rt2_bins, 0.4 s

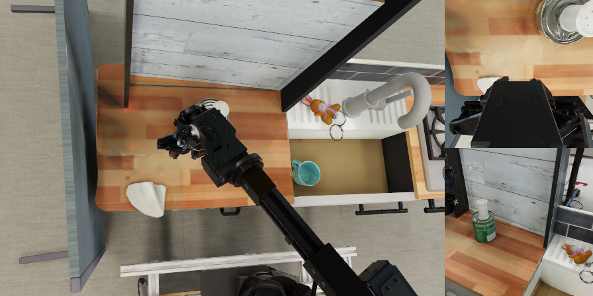R 249 178 123, 1 1 -100, 8 -100 -1, 25. Camera 126 266 710, 21 -24 -95, 4 -97 26

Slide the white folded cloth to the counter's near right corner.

0 81 165 73 128 127 129 132
